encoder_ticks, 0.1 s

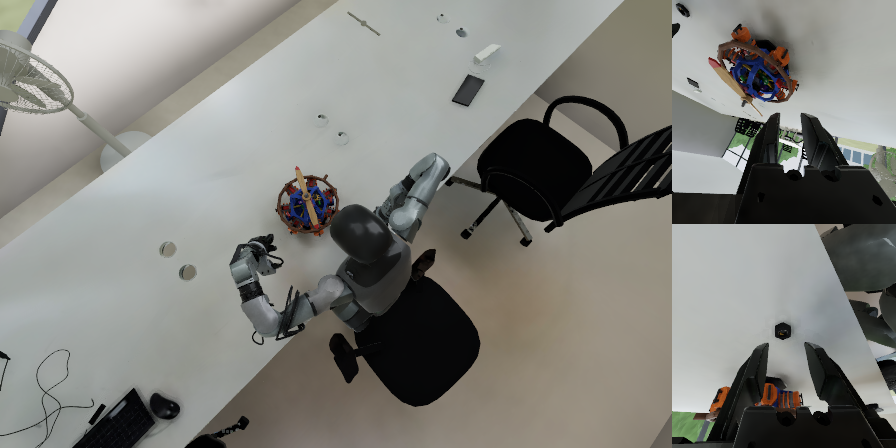R joints -89 -93 128 -51 -104 -22 25, 113 -161 45, 16 21 -96, -74 67 2, 39. L joints -96 96 -70 -4 74 -63 19, 286 167 201, 37 -54 -76, 51 80 -32, 22. Camera -76 196 1235, 23 -20 -95, -68 -74 -1
1036,995,3500,1470,862,1800,2328,39,961,3137,1249,1999,2895,1336,2266,22

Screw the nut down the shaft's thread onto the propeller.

1050,1018,3500,1487,863,1815,2340,40,961,3137,1249,1999,2895,1336,2266,22
